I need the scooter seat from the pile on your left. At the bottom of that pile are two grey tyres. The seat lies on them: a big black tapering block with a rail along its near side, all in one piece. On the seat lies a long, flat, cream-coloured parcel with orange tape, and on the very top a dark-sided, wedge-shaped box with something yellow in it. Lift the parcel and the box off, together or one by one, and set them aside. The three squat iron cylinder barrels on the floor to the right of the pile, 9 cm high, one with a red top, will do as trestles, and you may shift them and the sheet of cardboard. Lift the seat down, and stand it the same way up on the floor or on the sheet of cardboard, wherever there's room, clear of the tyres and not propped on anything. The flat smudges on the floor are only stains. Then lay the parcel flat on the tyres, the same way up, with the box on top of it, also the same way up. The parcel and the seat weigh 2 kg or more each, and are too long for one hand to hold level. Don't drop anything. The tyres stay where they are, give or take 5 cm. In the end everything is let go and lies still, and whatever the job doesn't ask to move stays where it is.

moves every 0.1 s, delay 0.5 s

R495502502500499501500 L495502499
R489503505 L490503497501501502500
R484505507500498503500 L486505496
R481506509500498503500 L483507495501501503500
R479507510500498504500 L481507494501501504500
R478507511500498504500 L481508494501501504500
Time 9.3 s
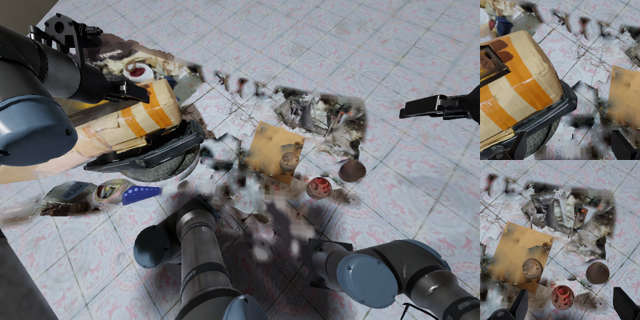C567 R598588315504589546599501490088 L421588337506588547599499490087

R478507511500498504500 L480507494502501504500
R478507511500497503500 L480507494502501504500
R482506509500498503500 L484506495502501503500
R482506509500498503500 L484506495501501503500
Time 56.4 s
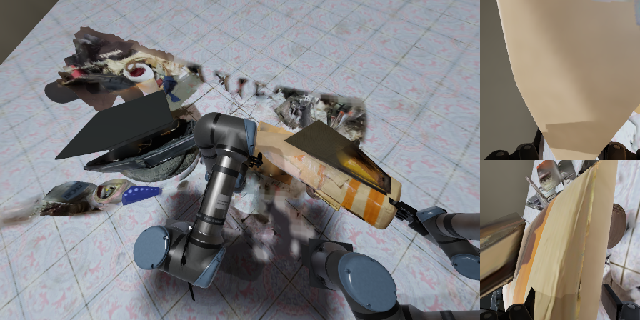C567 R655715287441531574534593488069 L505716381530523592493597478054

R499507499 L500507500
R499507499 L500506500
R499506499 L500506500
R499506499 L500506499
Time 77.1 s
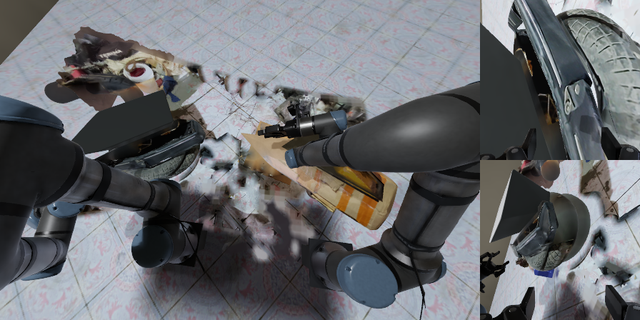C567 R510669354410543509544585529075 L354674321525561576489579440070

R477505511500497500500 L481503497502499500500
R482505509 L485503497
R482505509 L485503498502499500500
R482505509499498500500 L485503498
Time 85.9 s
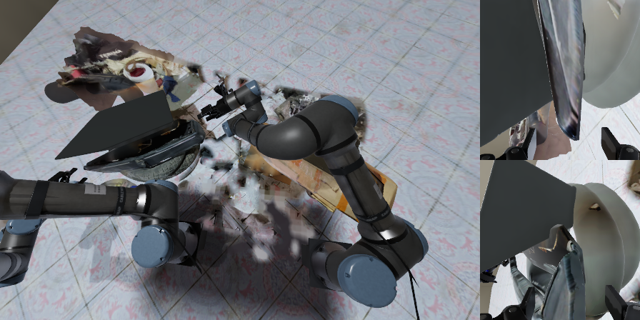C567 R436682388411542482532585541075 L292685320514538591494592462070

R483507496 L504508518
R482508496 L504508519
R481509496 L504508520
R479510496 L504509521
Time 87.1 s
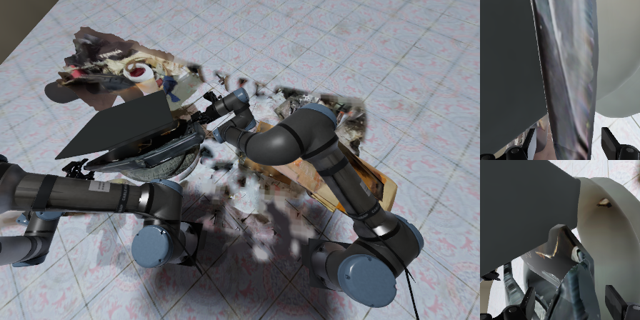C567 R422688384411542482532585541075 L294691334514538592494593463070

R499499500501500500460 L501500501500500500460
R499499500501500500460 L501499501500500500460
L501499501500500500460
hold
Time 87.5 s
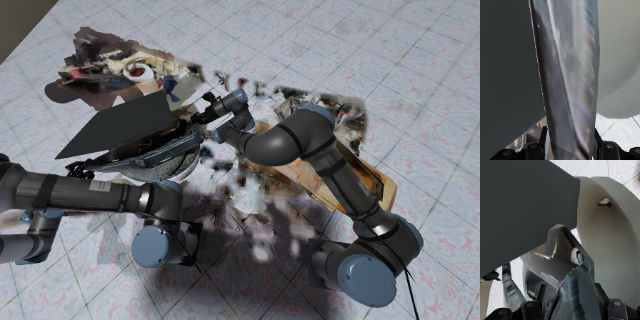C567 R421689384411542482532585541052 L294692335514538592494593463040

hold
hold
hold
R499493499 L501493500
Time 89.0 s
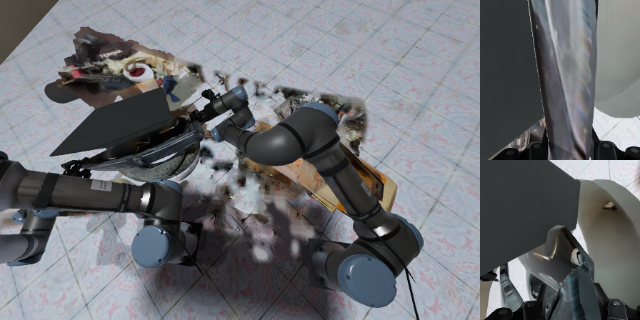C567 R421683384411543483533585541051 L294685335514538591494593463040

R499483499 L500486500
R498488499 L499491500
R498491499 L499493501
R498492498 L499495501
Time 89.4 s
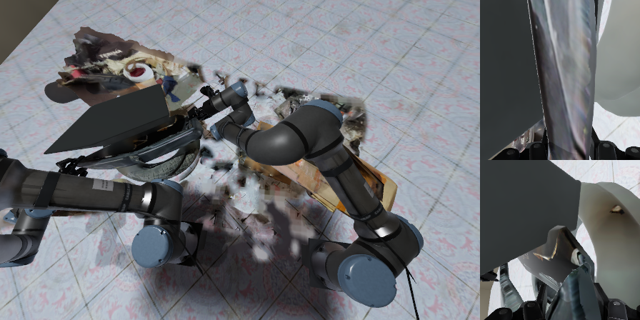C567 R421678385411543483533585541051 L294681335514538591494593463040

R498493498 L499496501
R498493498 L499496501
R498493498 L499496501
R498493498 L499496500
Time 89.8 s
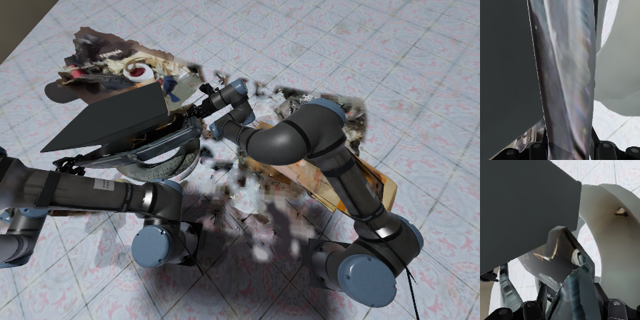C567 R421675385411543483533585541051 L294678335514538591495593463040

R498493499 L499496500
R498493499 L499496500
R498493499 L499496500
R498493499 L499496500
R498493499 L499496500
R498493499 L499496500
R503493495501501501490 L502496504500502501490
R507492491501503501490 L504495507501503501490
R511491487501504501490 L506494510501505501490
R514490485501505501490 L507493512501506501490
R515490483501506501490 L508493513501506501490
R516490482501506501490 L508493514501507501490
R516490482501506501490 L508493514501507501490
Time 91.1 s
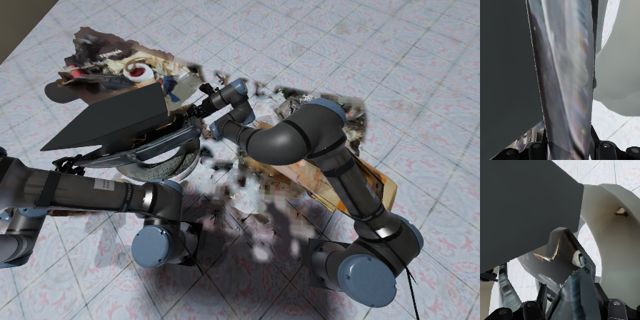C567 R422675384411543483533585540051 L295678335515538591494593463041

R516490482502506501490 L508493515501507501490
R513491485502505501490 L507494512501505501490
R513491485502505501490 L508495512501505500490
R513491485502505501490 L508495512501505500490
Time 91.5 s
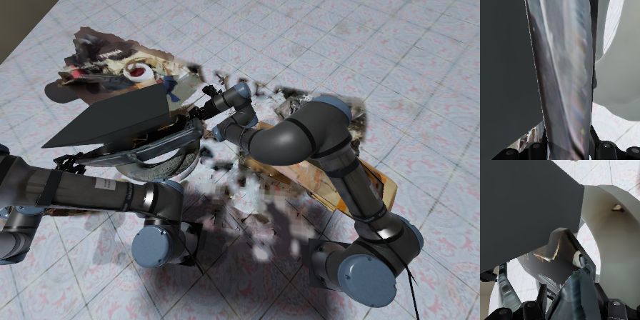C567 R426674381411543487535585539051 L296677338519537591492593464041

R514491484501505501490 L509495513501506500490
R515491483501506501490 L510494514501507501490
R515491482501506501490 L510494515500507501490
R515491482502506501490 L511494515500507501490
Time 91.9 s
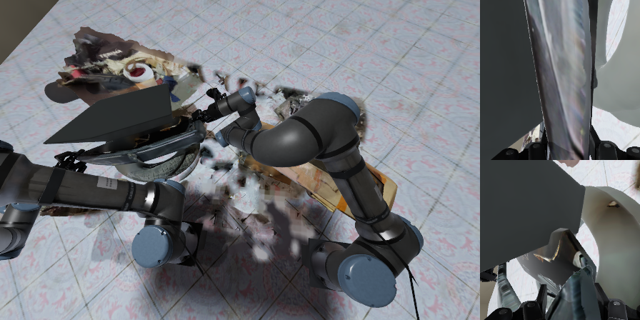C567 R430673377410543492537585538052 L298676341524537590490593465041

R515491481502506501490 L511494515501507501490
R516491481502506502490 L511494515501507501490
R512491485502505502490 L509495513501506500490
R512491485502505502490 L509495513501506500490
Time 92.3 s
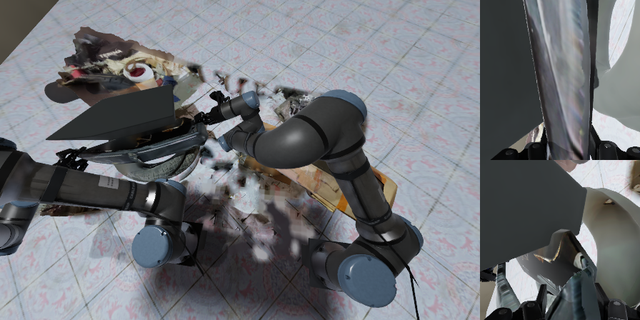C567 R433673374410543497539585536052 L301675345528536589488593466042

R512491484502506501490 L510495513501506500490
R513491483502506501490 L511495514501506501490
R514491482501507501490 L512495515501507501490
R514491481501507501490 L513495516501507501490
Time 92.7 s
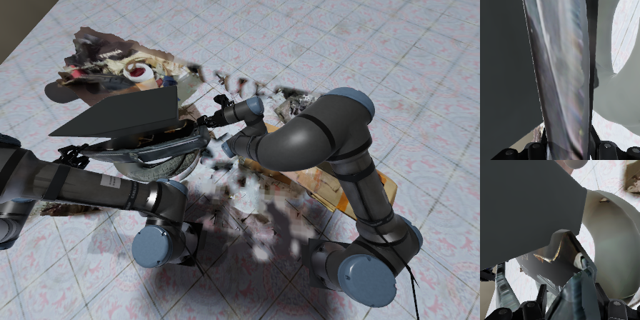C567 R437672370410543502540585535052 L303674348532536588486593467042

R515491481501507501490 L514495516500507501490
R515491481502507501490 L514495516500507501490
R515491481502507501490 L514495516500507500490
R511492484502505501490 L511495513501506500490
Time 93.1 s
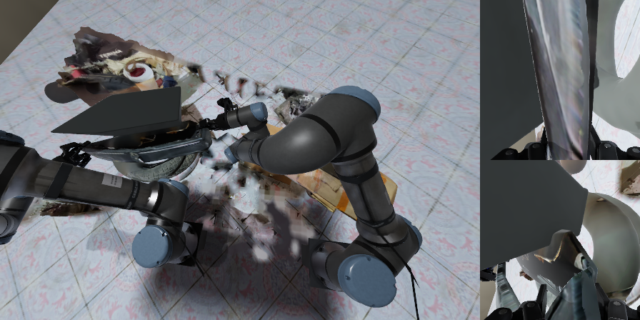C567 R440672367409542506542585533052 L305673351536535586484593468042

R511492484502505501490 L512495513501506500490
R511493483502505501490 L513495513501507500490
R512493482501506501490 L514495514501507501490
R513493481501507501490 L516495515501507501490
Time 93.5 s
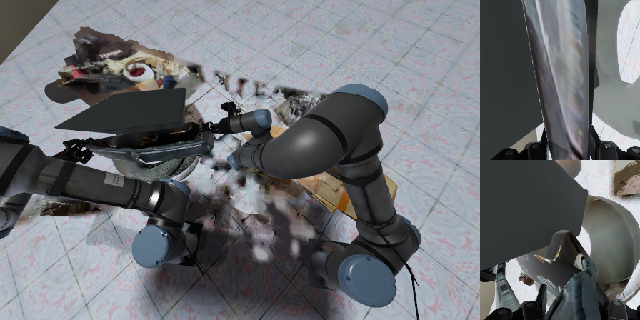C567 R444671362410542513544585530052 L309672355542536584482593469042

R514493480501507502490 L517495516501508501490
R514493480501507502490 L517495516500508501490
R514493480502507502490 L517495517500508500490
R514493480502507501490 L517495517500508500490
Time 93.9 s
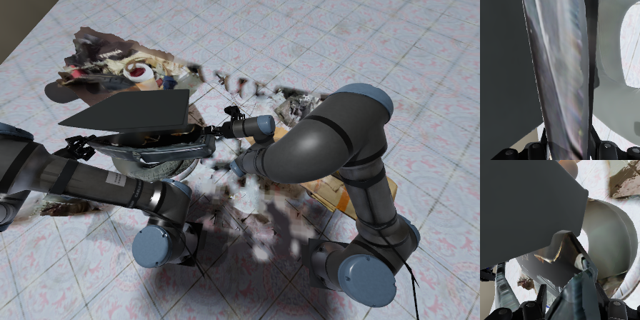C567 R447670358411542518545584529052 L312671358546535582480594471042

R511493483502506501490 L514496514501506500490
R511493483502506501490 L515496513501506501490
R511494483501506501490 L515496513501506501490
R511495482501506501490 L517496514501507501490
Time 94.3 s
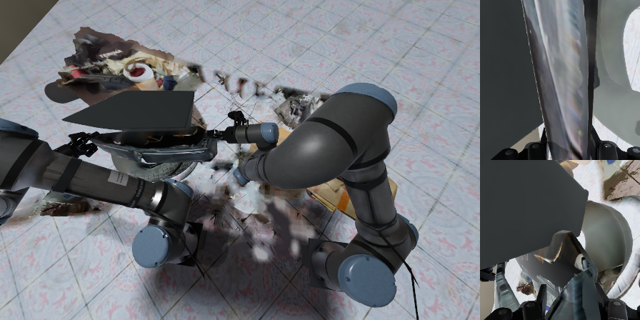C567 R451670354412541522546585526052 L315670362550535579478594473042

R512495481501507501490 L518496514500507501490
R512495481501507502490 L519496515500508501490
R512495481501507502490 L519496515500508501490
R512495481502507502490 L520496515500508501490
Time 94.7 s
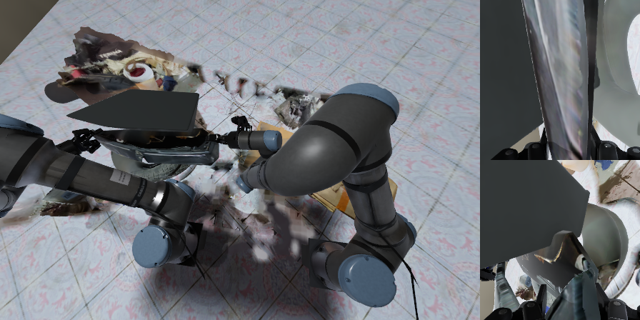C567 R454670350413541528548584525052 L319670365555535576477594474042

R512495481502507502490 L520496515501508501490
R510495484502506501490 L516497513501506500490
R509495484501506501490 L516497512501506500490
R509496484501506501490 L517497512501506500490
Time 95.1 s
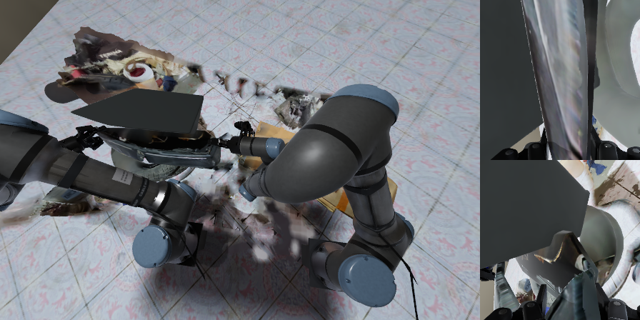C567 R457670345415541533549585521052 L324669369559535572474594476042

R509496483501506501490 L518497513500506501490
R509497482501507502490 L519497514500507501490
R509497482501507502490 L520498514500507501490
R509497482501507502490 L520498514501507501490
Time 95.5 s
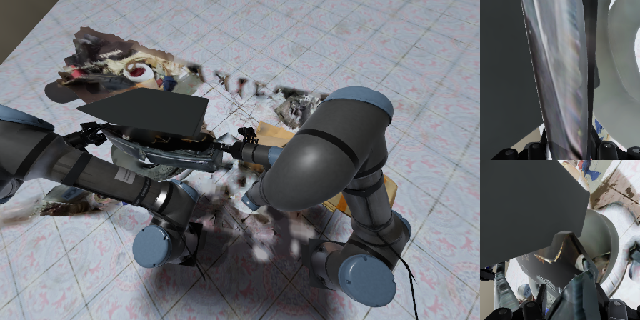C567 R460670341417540538549585519052 L328669373563535569472594478042

R509498482501507502490 L520498514501507501490
R509499481501507501490 L520498514501507501490
R507498485501505501490 L517498511500506501490
R507499485501505501490 L517498511500506501490
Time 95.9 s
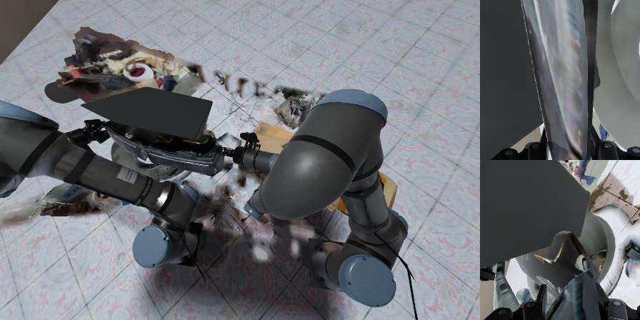C567 R462670337419539543550585517052 L332668376567535566471593480042

R506499486501505501490 L517498511501506501490
R506500485502506501490 L518498512501507501490
R506500484502506501490 L519498513501507500490
R506501483502507501490 L520499513501507500490
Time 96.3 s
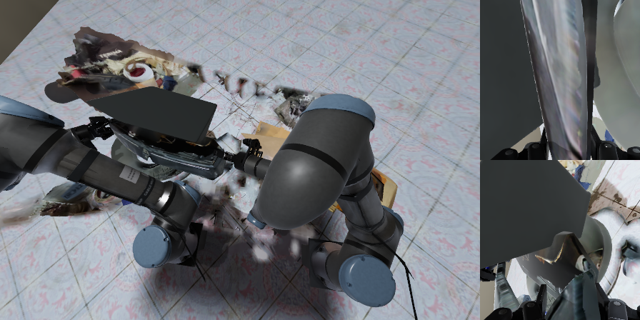C567 R464671333421539548550585514052 L337668379570535562469593482042

R507501483501507501490 L521499513501507500490
R507501483501507501490 L521499513501507501490
R507501483501507501490 L521499513500507501490
R505500487501505501490 L517499511500506501490
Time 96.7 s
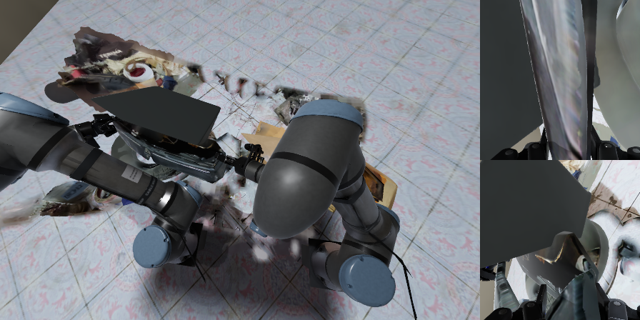C567 R466671329423538552551585512052 L341668382573535558468593484042

R505501487501505501490 L517499510500506501490
R504501487501505501490 L517499511501506500490
R504502486501506501490 L518499511501507500490
R504502485501507501490 L519499512501507500490
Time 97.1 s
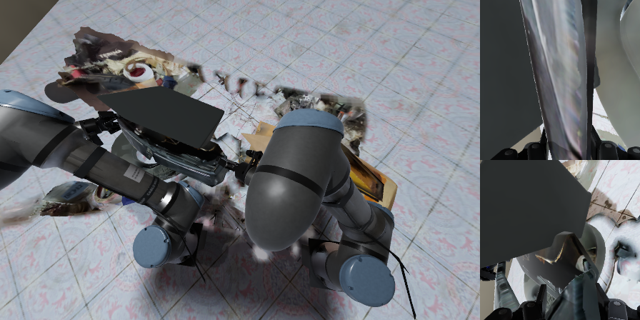C567 R467672325427537557551585510052 L346668385576535554467593486043

R504502485501507501490 L520500512501507500490
R504502485501507501490 L521500512501507501490
R504503485501507501490 L521500513501507501490
R504503485501507501490 L521500513501507501490
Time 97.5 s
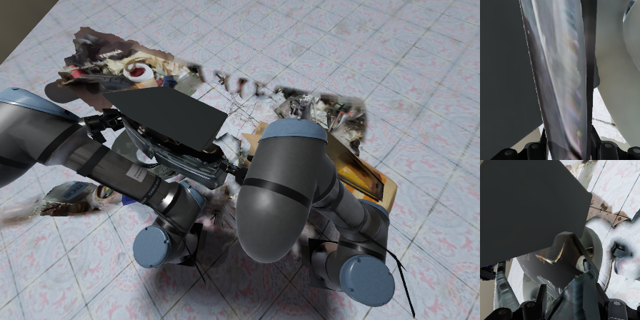C567 R469673322429537560551585508052 L350669388579536550466593488043

R503502488501506501490 L517499510501506500490
R503502488501505501490 L517500510501506500490
R503502488501505501490 L517500509501506500490
R503503488501506501490 L519500510501506500490
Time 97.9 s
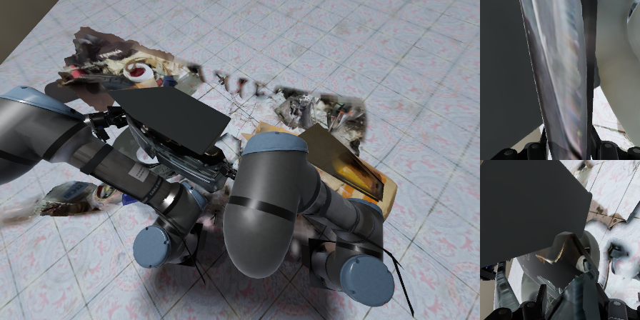C567 R469674319433536564551586505052 L355669391581535546465593491043

R503504487501506501490 L520500510501506501490
R502504487501507501490 L521500510501506501490
R503504487501507501490 L521501510501507501490
R503504487501507500490 L522501511501507500490
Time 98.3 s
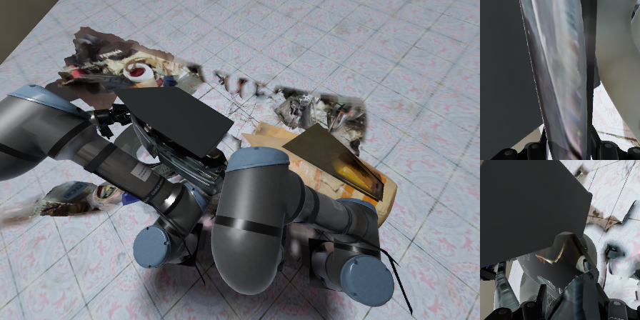C567 R470675316436535568551586503052 L360669394584535542464593493043

R503504486501507500490 L522501511501507500490
R502503489501505500490 L518500509501506500490
R502504489501505500490 L518500508501505500490
R502504489501505500490 L518501507501505500490
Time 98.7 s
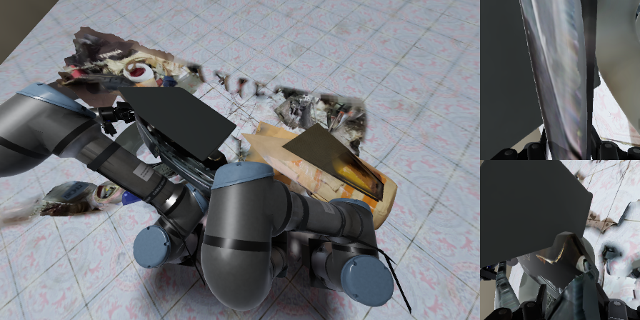C567 R470676312439535572551586501052 L364670396585535538463593495043

R503505489501506500490 L520501507501506501490
R503505488501506500490 L521501507501506501490
R503505488501506500490 L522502507501506501490
R504505488501506500490 L523502507501506500490
